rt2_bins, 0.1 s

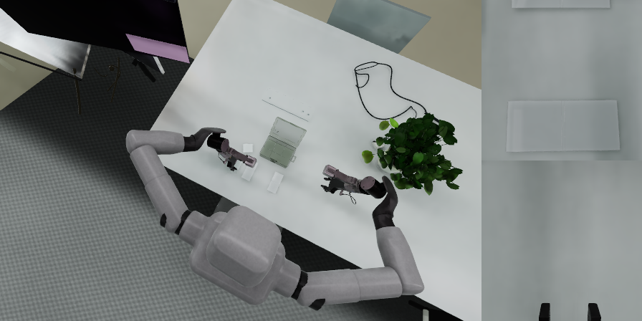R 429 -239 98, 0 47 -88, 100 0 0, 32. L 337 191 17, 0 -35 -94, -100 -1 0, 45. Camera 86 38 1271, 21 11 -97, 45 -89 0

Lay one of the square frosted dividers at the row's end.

0 128 128 128 128 128 128 138 128 128 128 128 128 128 8
